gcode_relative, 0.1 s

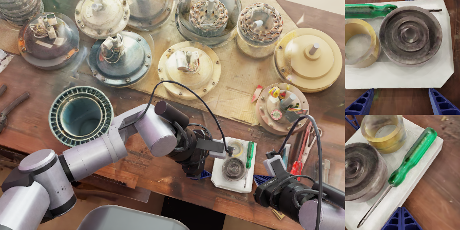R 360 -249 17, 40 53 -74, 66 -73 -17, 3. L 374 -123 18, 1 -61 -80, -100 -1 0, 66. Camera 108 -70 1223, 30 7 -95, 22 -98 0

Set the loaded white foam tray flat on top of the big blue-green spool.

T1 G91 G1 X-0.4 Y3.7 Z0.6 A0.4 B0.0 C0.1 S3.0
T2 G91 G1 X-1.3 Y-3.2 Z2.1 A-0.3 B0.2 C0.2 S65.7
